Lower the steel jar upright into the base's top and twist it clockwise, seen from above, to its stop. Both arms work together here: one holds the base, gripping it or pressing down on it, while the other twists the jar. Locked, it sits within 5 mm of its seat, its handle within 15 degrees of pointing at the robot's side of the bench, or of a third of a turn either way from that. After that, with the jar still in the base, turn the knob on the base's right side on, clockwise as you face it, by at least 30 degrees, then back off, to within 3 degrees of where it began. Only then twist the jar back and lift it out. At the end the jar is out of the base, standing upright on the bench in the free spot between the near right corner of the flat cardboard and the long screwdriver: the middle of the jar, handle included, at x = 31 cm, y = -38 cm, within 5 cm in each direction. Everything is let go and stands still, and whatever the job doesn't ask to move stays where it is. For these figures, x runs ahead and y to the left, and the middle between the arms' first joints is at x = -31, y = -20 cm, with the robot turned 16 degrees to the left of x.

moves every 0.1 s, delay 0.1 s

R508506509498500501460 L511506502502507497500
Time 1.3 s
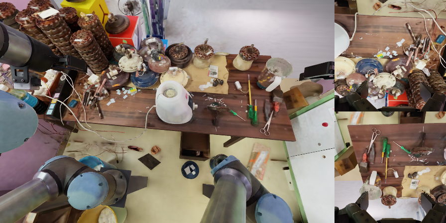C566 R604591313506588547401501511088 L415595330502589546400499506088

R516512519496500502460 L522513503505513494500
R529521533493500502460 L531518504507520492500
R535524539492499503465 L532519504508521491500
R539528544491499503481 L533519504508522491500
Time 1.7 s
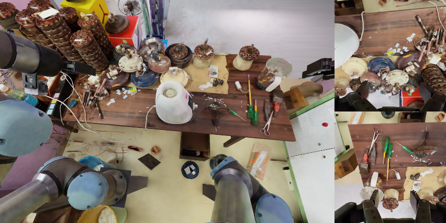C566 R613597323504592540401499511047 L424600332519584551404506527088

R539528544491499504490 L533519504508521491500
R539529545490500503500 L532518504507521491500
R540528545490500504500 L531518504507522491500
R540528545490500503500 L530518504508522491500
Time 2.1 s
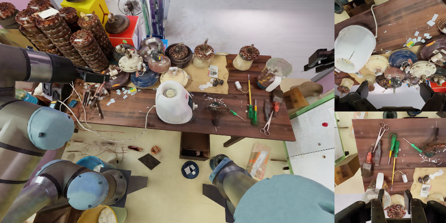C566 R627608339499596528401496511037 L436607333543575550416513553088

R539529545491499504500 L531518504508522491500
R539529545490499504500 L530518504508521491500
R539529545490499504500 L530518504507522491500
R539529544490500503500 L530518503508522491500
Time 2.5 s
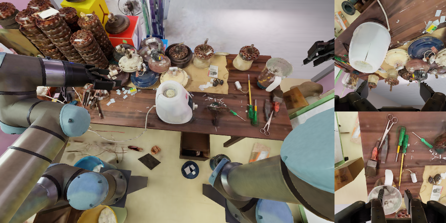C566 R641618356494599516401492510037 L447613335564564542435514575088

R539530544491500503500 L530518503508522491500
R536534543491500503500 L530518503508521491500
R534539541492499503500 L530518503507521491500
R526548534494499503500 L531518503507522491500
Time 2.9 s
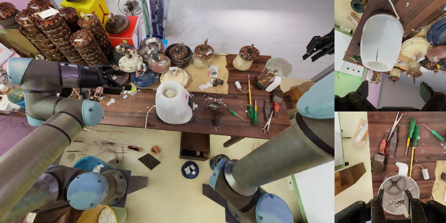C566 R654630371491599505401490511037 L458619336580553528460512591088

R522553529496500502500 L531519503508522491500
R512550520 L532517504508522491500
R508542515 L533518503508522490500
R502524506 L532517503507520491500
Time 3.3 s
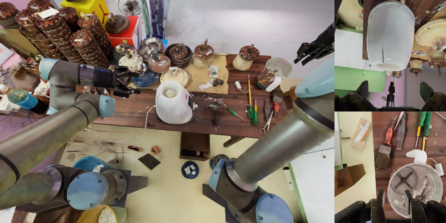C566 R660647380489599501401489512037 L470626337591541508488506599088

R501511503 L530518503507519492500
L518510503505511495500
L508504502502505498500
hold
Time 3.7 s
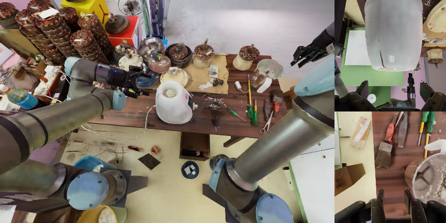C566 R660650380489599501401489512037 L477631338594534496505500600088

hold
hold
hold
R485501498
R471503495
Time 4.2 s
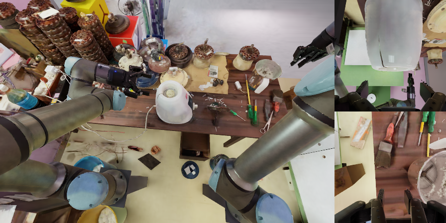C566 R659650380489599501401489512037 L477631338594534496505500600088

R460502493
R461501494
R475499497
R489499499
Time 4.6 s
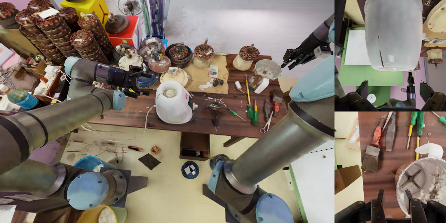C566 R646652378489599501401489512037 L477631338594534496505500600088

R500498500
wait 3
R501503501
R502508502
R502511502
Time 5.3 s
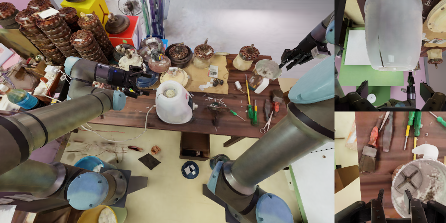C566 R646652378489599501401489511037 L477631338594534496505500600088

R500513501
R499511500
R499511500
R498516500
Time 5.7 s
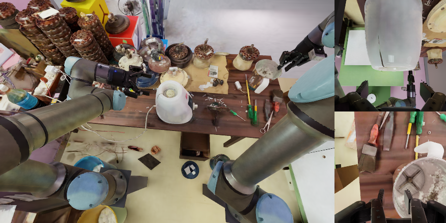C566 R646656379489599501401489512037 L477631338594534496505500600088

R498521501
R497526501
R497526501
R497518500500500500463
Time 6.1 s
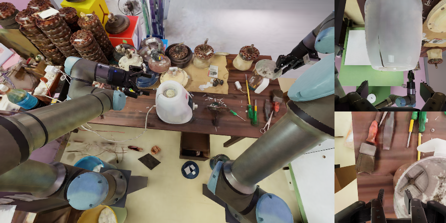C566 R645663379489599501401489512037 L477631338594534496505500600088

R498509500500500500463
R499502500500500500464
R500501500500500500479
R500501500500500500495
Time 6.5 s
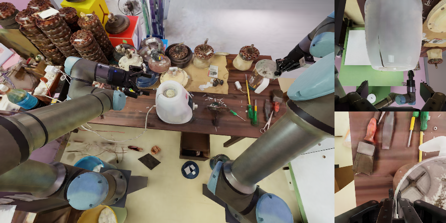C566 R645665379489599502401489512005 L477631338594534496505500600088

R500501500500500500495
R500501500500500500495
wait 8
R499486499
R499471499
R493455499
R487451499
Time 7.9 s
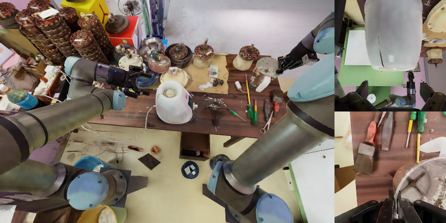C566 R645657378489599501401489512005 L477631338594534496505500600088

R476444497
R470439495
R465434494 L505507500
R464435494 L511514500
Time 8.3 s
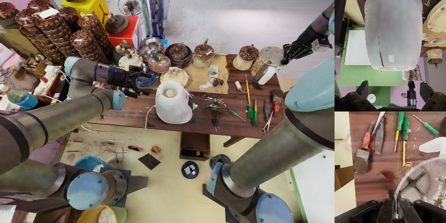C566 R635636377489599501401489512005 L478631338594534496505500600088

R459439494 L515520499
R454443493 L515521499
R446451492 L515521500
R442457491 L515521500
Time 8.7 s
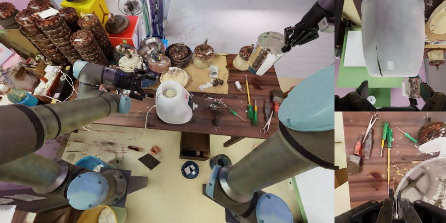C566 R619616374489599501401489512005 L483637339594534496505499600088

R435468489 L514520500
R433474489 L514520499
R430483488 L511513499
R429488488 L508508499
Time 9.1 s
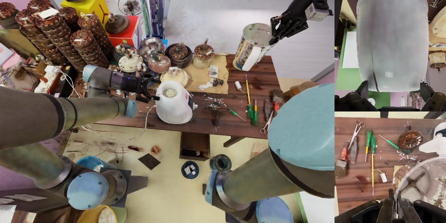C566 R595606370489599502401489512005 L489644339594534496505500600088

R428494487 L505503499
R427496488 L505503499
R428497488 L503501499
R428497488 L502501499
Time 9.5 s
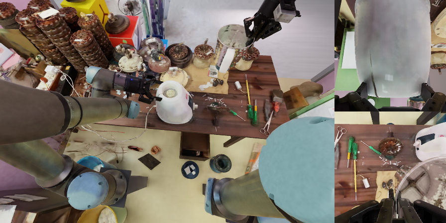C566 R568604365489599501401489512005 L490644339594534496505500600088

R428497487 L500503500
R428497487 L500504500
R428497488 L500504500
R429497488 L500505500
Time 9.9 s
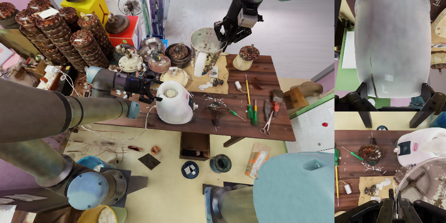C566 R542603360489599501401489512005 L490644338594534496505500600088

R439497490 L500504500
R450498492 L500504500
R473499497 L500503500
R488500499 L500503500
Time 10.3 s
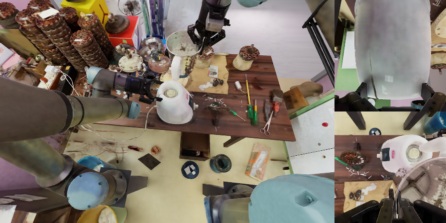C566 R524602356489599501401489512005 L490645339594534496505499600088

L500503500
L500503500
L500503500
L500503500
L500503500
L500503500
L500503500
L500503500
L500503500
L500503500
L500503500
R495500497500492500495 L500503500
R490500495500483500495 L500503500
R482500490499471500495 L500503500
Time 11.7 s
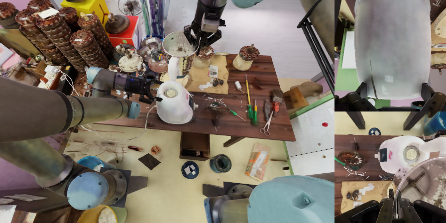C566 R522602355489599501401489503005 L490645339594534496505499600088

R478500488499465500495 L500503500
R475500486499461500495 L500503500
R476500486500461500495 L500503500
R479502488500467500495 L500503500
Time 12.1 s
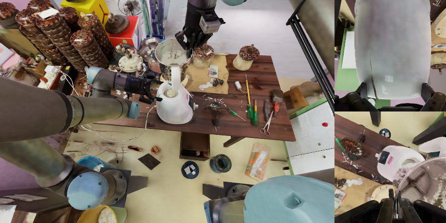C566 R513602351490599495410489458005 L490645339594534496505499600088

R483504489500472500495 L500503500
R490511493500484500495 L500503500
R495516496500491500495 L500503500
R498517499 L500503500
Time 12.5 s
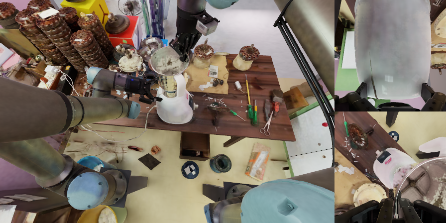C566 R509606348492599493423489437005 L490645339594534496505499600088

R499512499 L500503500
R499509499 L500503500
R500510498 L500503500
R500511499 L500503500
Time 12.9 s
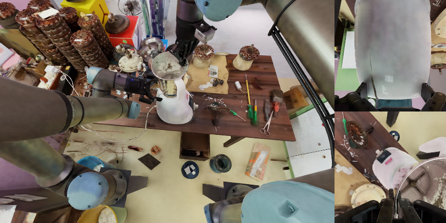C566 R509610348492599493424489436005 L490645339594534496505499600088

R500513498 L500503500
R500514499 L500503500
R500514499 L500503500
R500512499 L500503500
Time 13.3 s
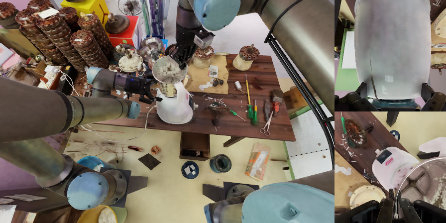C566 R509616348492599493424489436005 L490645339594534496505499600088

R500509499 L500503500
R500507499 L500503500
R500505499 L500503500
R500504499 L500503500
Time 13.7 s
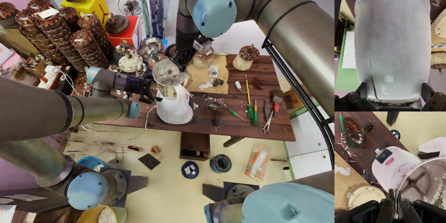C566 R509618348492599493424489436005 L490645339594534496505499600088

R500504499 L500503500
R500502499 L500503500
L500503500
L500503500
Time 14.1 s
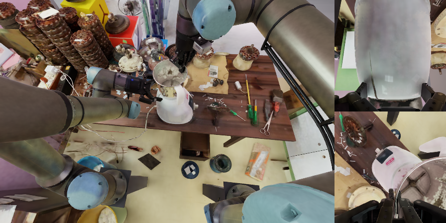C566 R509619348492599493424489436005 L490645339594534496505499600088

L500503500
L500503500
L500503500
L500503500
L500503500
L500503500
L500503500
L500503500
L500503500
L500503500
R501500498499504500495 L500503500
R503499497499508500495 L500503500
R504499494500514500495 L500503500
R505499493500516500495 L500503500
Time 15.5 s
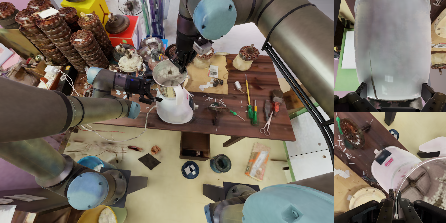C566 R510619347491599493419489443005 L490645339594534496505499600088

R505499491501518500495 L500503500
R504499491500518500495 L500503500
R504499490500519500495 L500503500
R503499491500519500495 L500503500
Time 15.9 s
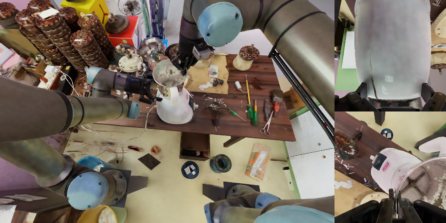C566 R511619344490599496408489463005 L490645339594534496505499600088

R503500491500518500495 L500503500
R502499491501517500495 L500503500
R501499492500515500495 L500503500
R501499493500514500495 L500503500
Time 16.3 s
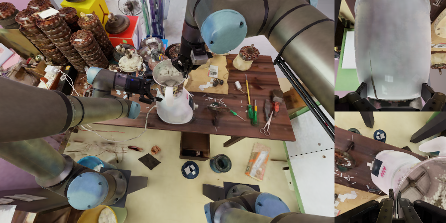C566 R512619341490599498402489484005 L490645339594534496505499600088

R500499494500512500495 L500503500
R500500494500511500495 L500503500
R500500495500509500495 L500503500
R500499496500507500495 L500503500
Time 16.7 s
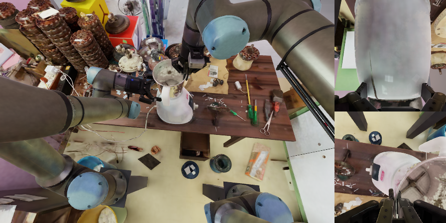C566 R512619339489599499401489498005 L490645339594534496505499600088

R500499497501504500495 L500503500
L500503500
L500502499
L500502499
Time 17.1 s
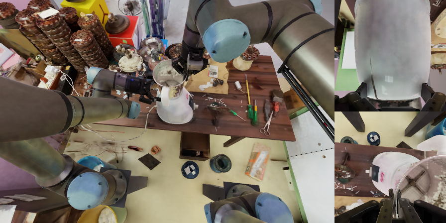C566 R512619339489599500401489502005 L490645339594534496505499600088

L500502500
L500502500
L500502500
L500502499
L500502499
L500502500
L500502500
L500502500
L500502500
R500500500500500500529 L500502500
R500500500500500500529 L500502500
R500500500500500500529 L500502500
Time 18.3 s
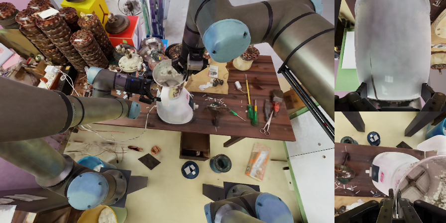C566 R512619338489599501401489502017 L490645339594534496505500600088

R500501500499500500517 L500502500
L500502500
L500502500
L500502500
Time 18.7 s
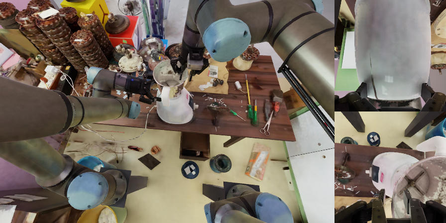C566 R512619338489599500401489502034 L490645339594534496505500600088

L500502500
L500502500
L500502500
L500502500
L500502500
R502485500 L500502500
R503471500 L500502500
R507457500501498500500 L500502500
R510454499502497500500 L500502500
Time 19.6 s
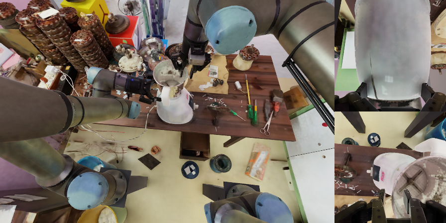C566 R513611338489599499401489501034 L490645339594534496505500600088

R524467497504487499500 L500502500
R535484495505480497500 L500502500
R547501492507470496500 L500502500
R551506492508466495500 L500502500
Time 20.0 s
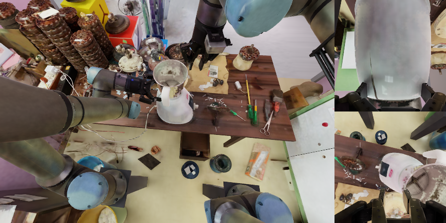C566 R524603337491600503403492479034 L490645339594534496505500600088

R547518492509463497500 L500502500
R539527493510464498500 L500502500
R524545493510464501515 L500502500
R515555494511464502515 L500502500
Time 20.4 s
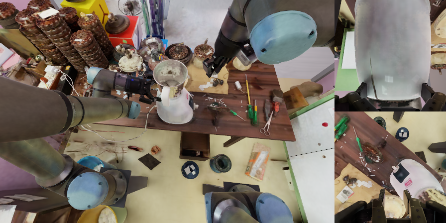C566 R538611335491599510419499441034 L490645339594534496505500600088

R505564495511465503515 L500502500
R502565496511466504500 L500502500
R499567495511466504500 L500502500
R500567495511466504500 L500502500
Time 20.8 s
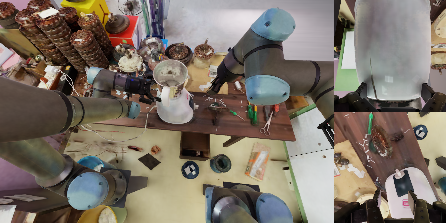C566 R541637333479596518457508410049 L490645339594534496505500600088

R498567496510469504500 L500502500
R497567498508472504500 L500502500
R493556501505483502500 L500502500
R491545504503492501500 L500502500
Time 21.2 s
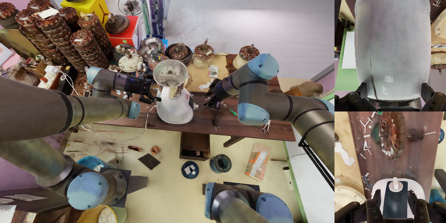C566 R540661333468593519491517402049 L490645339594534496505500600088

R492523504 L500502500
R496510501 L500502500
L500502500
L500502500
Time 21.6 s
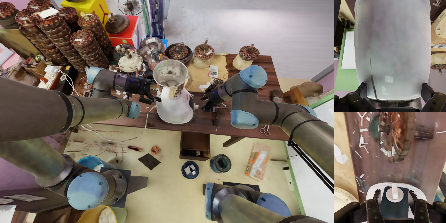C566 R537666333467592520492518402049 L490645339594534496505500600088

L500502500
L500502500
L500502500
L500502500
L500502500
L500502500
L500502500
L500502500
L500502500
R499510501500500500485 L500502500
R497520501500501500485 L500502500
R494527502499501500485 L500502500
R493526503 L500502500
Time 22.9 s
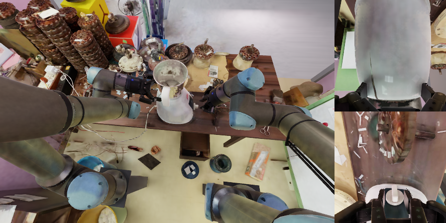C566 R537671334468592520491518402034 L490645339594534496505500600088

R493523504 L500502500
R493522504 L500502500
R495514502500500500482 L500502499
R498507501500500500482 L500502500
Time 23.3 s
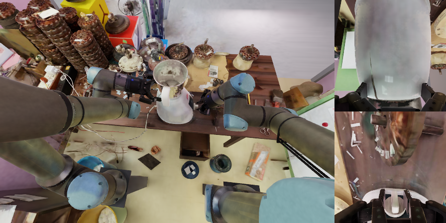C566 R534679335468593519491517402034 L490645339594534496505500600088

R500501500500500500483 L500502500
L500502500
L500502500
L500502500
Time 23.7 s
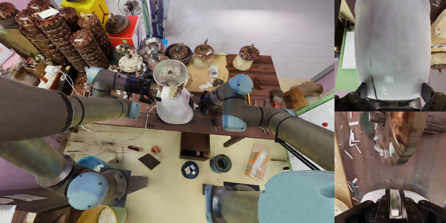C566 R534679335468593519491517402016 L490645339594534496505500600088

L500502500
L500502500
L500502500
L500502500
L500502500
R500500499497500500500 L500502500
R500500499493501501500 L500502500
R500500498486501502500 L500502500
R500500498482502502500 L500502500
R500500498477502503500 L500502500
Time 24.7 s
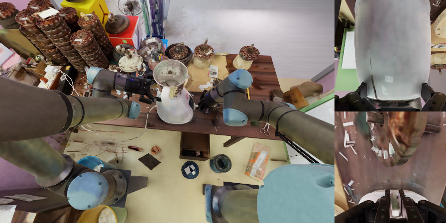C566 R534679335466594506489503401016 L490645339594534496505500600088

R500500497474502503500 L500502500
R499500497473502504500 L500502500
R499499497473502503500 L500502500
R499500497474502503500 L500502500
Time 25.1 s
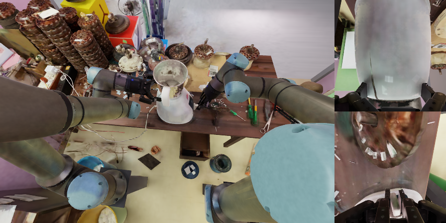C566 R534679334463590476487470406017 L490645339594534496505500600088

R500499497474502503500 L500502500
R500500497480502503500 L500502500
R500499498485502502500 L500502499
R499500498492501501500
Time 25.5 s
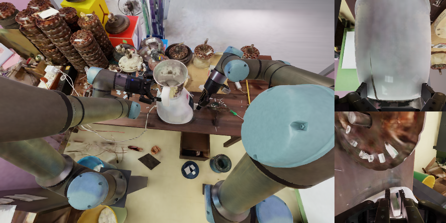C566 R534679333459579454487445417017 L490645339594534496505500600088

R499500500496500500500
hold
hold
hold
